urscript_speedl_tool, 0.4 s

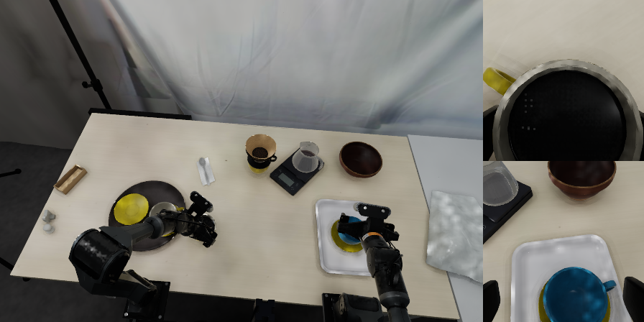R 374 831 346, 14 68 72, 98 0 -19, 99. L -121 979 376, 26 91 32, 78 -1 -63, 99. Camera 1023, 1 83 56, 100 -2 0

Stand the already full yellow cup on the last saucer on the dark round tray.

speedl(in_tool([0.000, 0.000, 0.000, 0.00, 0.00, 0.00]), a=5) # right
rq_move(0) # right
speedl(in_tool([-0.002, 0.001, -0.001, -0.02, -0.03, -0.02]), a=5) # left
rq_move(25) # left
